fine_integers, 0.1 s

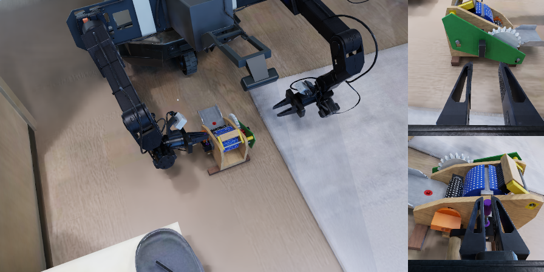R 260 -103 151, 5 98 -17, 94 0 33, 9. L 274 189 156, -1 -98 -17, -100 1 0, 26. Camera 806 -337 1129, -47 20 -86, 39 92 0
25971,-10328,15068,-11794,-15782,-13867,894,27384,18875,15631,13240,-13457,11134,2647

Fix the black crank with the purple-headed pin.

25982,-10327,14674,-11838,-15771,-13800,424,27395,18875,15611,13242,-13465,11147,2778
